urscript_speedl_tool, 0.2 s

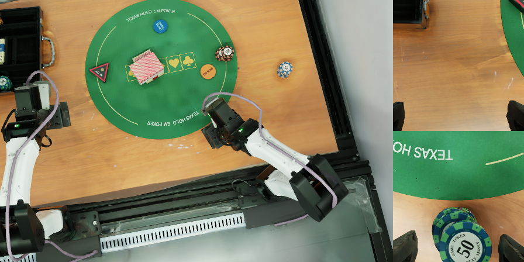R 66 1369 366, -25 91 33, 82 2 57, 63. L -415 1290 389, -6 88 47, 99 0 12, 81. Camera 1417, 0 97 25, 100 0 0

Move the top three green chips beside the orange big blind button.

speedl(in_tool([0.000, 0.000, 0.000, 0.00, 0.00, 0.00]), a=5) # right
rq_move(79) # right
speedl(in_tool([0.000, 0.000, 0.000, 0.00, 0.00, 0.00]), a=5) # left
rq_move(22) # left
